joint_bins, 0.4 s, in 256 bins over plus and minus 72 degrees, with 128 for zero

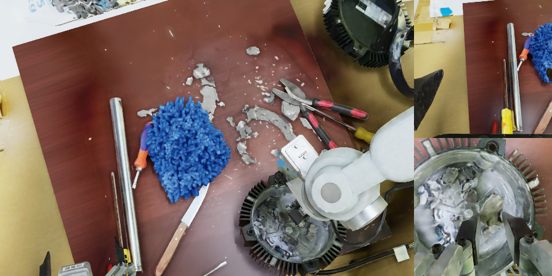R joints 5 51 -100 110 124 -7 51, 248 -150 80, 7 0 -100, 27 -96 2, 25. L joints 114 -74 -30 -123 -10 14 -2, 308 213 209, 82 -12 -57, -15 -99 -1, 101. Camera 121 82 1194, 27 -11 -96, -37 -93 0

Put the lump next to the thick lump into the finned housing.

117 128 128 126 120 134 129 0 128 128 128 128 128 128 128 255
